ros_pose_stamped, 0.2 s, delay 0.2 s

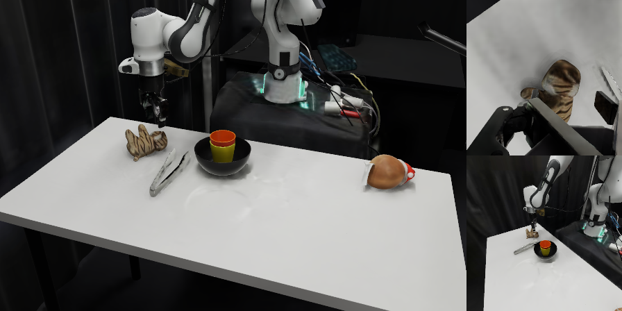R 445 -294 102, 0 0 -100, 52 85 0, 72. Camera 1596 388 756, -81 -29 -51, -35 94 1
pose: {position: {x: 0.4455, y: -0.2938, z: 0.1018}, orientation: {x: -0.270, y: -0.963, z: -0.002, w: 0.003}}
gripper: {position: 0.0717}

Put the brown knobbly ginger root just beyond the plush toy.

pose: {position: {x: 0.4501, y: -0.2950, z: 0.0670}, orientation: {x: -0.265, y: -0.964, z: -0.001, w: 0.003}}
gripper: {position: 0.0721}
